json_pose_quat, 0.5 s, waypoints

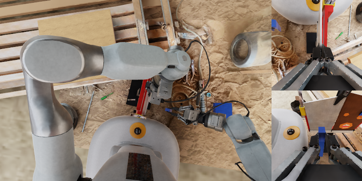R 249 -127 436, 9 82 -57, 99 -11 0, 14. L 306 -25 446, -31 15 -94, 11 99 12, 4. Camera 258 37 1233, 8 1 -100, 13 -99 0
{"right": {"position": [0.249, -0.127, 0.436], "rotation": [0.312, -0.660, -0.591, -0.344], "gripper": 0.014}, "left": {"position": [0.306, -0.025, 0.446], "rotation": [0.159, -0.044, -0.984, -0.068], "gripper": 0.004}}

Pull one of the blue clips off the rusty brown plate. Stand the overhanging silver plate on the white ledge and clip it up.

{"right": {"rotation": [0.312, -0.660, -0.590, -0.344], "gripper": 0.000}, "left": {"position": [0.306, -0.012, 0.444], "rotation": [0.166, -0.051, -0.984, -0.039], "gripper": 0.000}}
